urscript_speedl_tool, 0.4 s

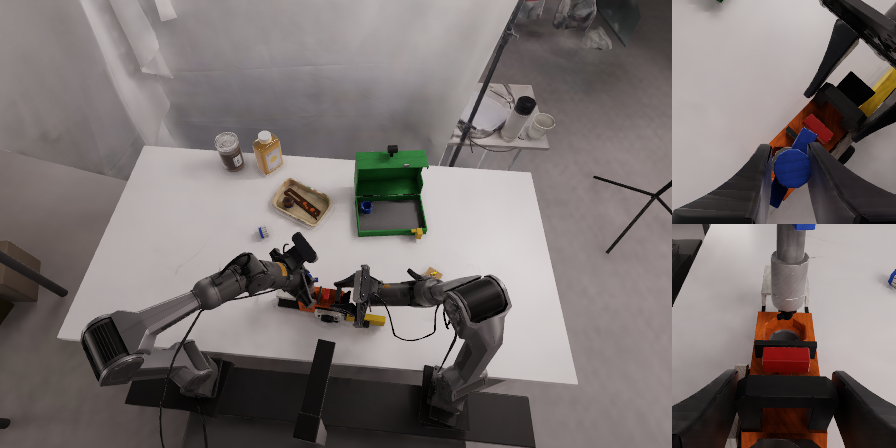R 10 961 351, -89 44 14, 15 0 99, 54. L -65 870 363, 44 84 31, 58 -1 -82, 19. Camera 1059, 0 86 51, 100 -1 0

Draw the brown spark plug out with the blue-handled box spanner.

speedl(in_tool([-0.014, 0.004, 0.000, -0.02, -0.03, -0.01]), a=5) # right
rq_move(76) # right
speedl(in_tool([0.077, -0.019, -0.044, -0.24, 0.12, -0.44]), a=5) # left
rq_move(255) # left
